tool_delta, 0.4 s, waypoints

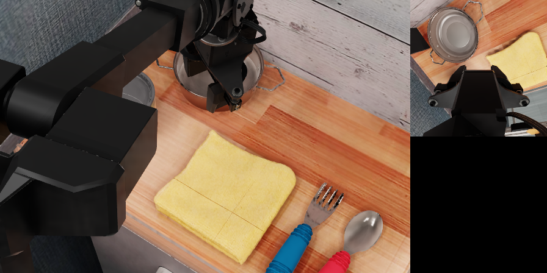R 4 520 401, -6 99 14, 46 15 -87, 41. Camera 614, 0 84 54, 100 0 0

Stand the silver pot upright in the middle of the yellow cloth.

R533492532502501515499
